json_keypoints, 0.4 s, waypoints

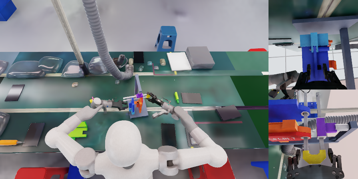R 476 -165 268, 59 81 1, -1 0 100, 70. L 453 19 154, 14 -86 -50, 99 15 2, 31. Camera -97 -16 1244, 55 -3 -84, -4 -100 2
{"right": {"points": [405.3, -261.3, 267.0, 476.8, -164.6, 222.9, 475.8, -164.6, 312.8]}, "left": {"points": [437.0, 122.2, 213.6, 478.5, 23.1, 154.3, 428.1, 15.6, 153.5]}}

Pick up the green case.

{"right": {"points": [389.0, -283.7, 267.2, 460.7, -187.2, 222.7, 459.8, -187.2, 313.1]}, "left": {"points": [419.9, 143.8, 214.0, 463.7, 47.2, 152.1, 413.0, 35.7, 156.2]}}
